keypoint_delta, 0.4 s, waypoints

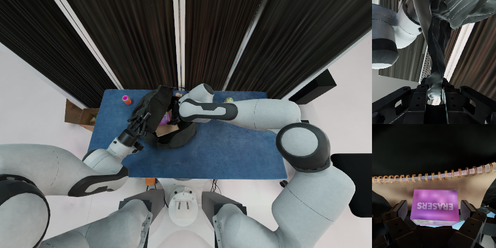R -102 788 354, -66 74 -11, 16 0 -99, 80. L -178 593 272, 60 -23 76, -72 26 64, 11. Camera 848, 1 93 36, 100 -1 0

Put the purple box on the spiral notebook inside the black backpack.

R529470504502500496500500505 L500500500508498493493503506
